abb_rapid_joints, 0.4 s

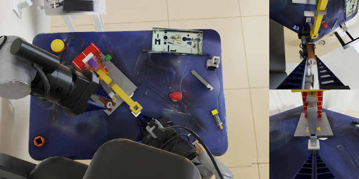R joints -11 -39 62 -92 6 -6 -64, 257 17 34, 43 81 -39, 88 -47 0, 5. L joints -16 68 -6 -139 96 74 -32, 239 107 292, 4 -60 -80, 92 -29 26, 26. Camera 138 -1 1166, 18 5 -98, 28 -96 0
T_ROB_R: MoveAbsJ [-11.2,-39.0,61.6,-92.1,6.0,-5.8,-64.4], vmax, fine, tool0;
T_ROB_R: g_MoveTo 4.9;
T_ROB_L: MoveAbsJ [-16.5,68.5,-5.8,-138.8,96.5,73.6,-32.2], vmax, fine, tool0;
T_ROB_L: g_MoveTo 25.9;

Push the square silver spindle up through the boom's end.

T_ROB_R: MoveAbsJ [-11.2,-39.8,61.7,-94.1,5.8,-4.5,-64.1], vmax, fine, tool0;
T_ROB_R: g_MoveTo 0.0;
T_ROB_L: g_MoveTo 0.0;
